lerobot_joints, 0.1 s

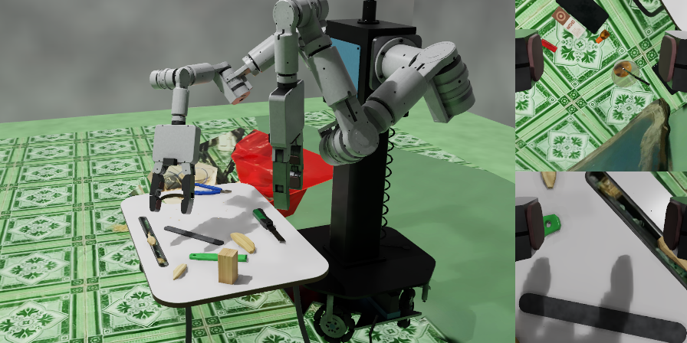R joints -35 83 -146 60 -126 69 -9, 657 -69 146, 22 37 -90, 73 -68 -10, 101. L joints -150 -74 113 -107 -69 148 -23, 447 429 363, -5 -4 -100, -66 -75 6, 102. Camera 982 1680 921, -32 -88 -34, -94 34 0
{"right_j1.pos": -35.2, "right_j2.pos": 83.1, "right_j3.pos": -145.6, "right_j4.pos": 59.8, "right_j5.pos": -125.7, "right_j6.pos": 69.3, "right_j7.pos": -8.6, "right_grip.pos": 100, "left_j1.pos": -149.8, "left_j2.pos": -73.9, "left_j3.pos": 112.9, "left_j4.pos": -106.9, "left_j5.pos": -69.2, "left_j6.pos": 147.8, "left_j7.pos": -22.6, "left_grip.pos": 100}

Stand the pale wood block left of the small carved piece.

{"right_j1.pos": -33.0, "right_j2.pos": 74.3, "right_j3.pos": -145.4, "right_j4.pos": 68.4, "right_j5.pos": -119.7, "right_j6.pos": 76.9, "right_j7.pos": -8.9, "right_grip.pos": 100, "left_j1.pos": -149.8, "left_j2.pos": -73.9, "left_j3.pos": 112.9, "left_j4.pos": -106.9, "left_j5.pos": -69.2, "left_j6.pos": 147.8, "left_j7.pos": -22.6, "left_grip.pos": 100}
